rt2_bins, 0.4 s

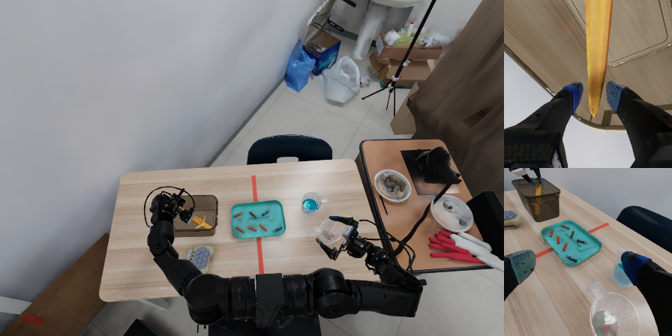R 253 -240 223, 62 76 -20, 78 -62 8, 93. L 407 337 119, 34 -5 -94, -76 57 -30, 27. Camera -109 45 1244, 53 -2 -85, -4 -100 0

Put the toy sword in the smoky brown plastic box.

0 128 128 128 128 128 128 0 129 128 117 128 128 128 255
